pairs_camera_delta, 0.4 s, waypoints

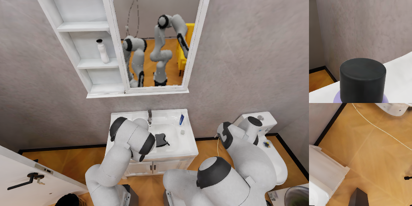R 519 277 887, 0 65 76, 63 59 -51, 78. L -312 363 1123, -79 -13 59, 53 -63 57, 64. Camera 1116, 0 -66 -76

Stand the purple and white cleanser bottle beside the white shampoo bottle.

R: position x=+0 y=+0 z=+0 grip=-1 | L: position x=-9 y=-3 z=+7 rotation rx=+0.1 ry=+0.3 rz=+0.2 grip=-1
